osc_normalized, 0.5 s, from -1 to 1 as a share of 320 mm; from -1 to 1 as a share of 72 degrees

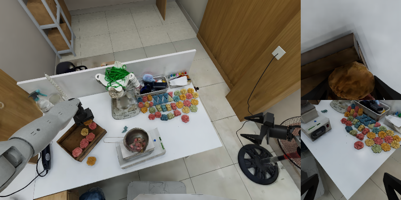R 395 -386 295, 39 73 -56, 88 -47 1, 89. L 517 463 51, -1 0 -100, 53 -85 -1, 59. Base. Head 0 60. Camera 160 59 956, 50 0 -87, 0 -100 0

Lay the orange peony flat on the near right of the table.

[0.000, 0.000, 0.000, 0.000, 0.000, 0.000, -0.98, 0.030, -0.035, 0.223, -0.006, -0.016, -0.029, -0.16, 0.000, 0.000, 0.000, 0.000, 0.000]
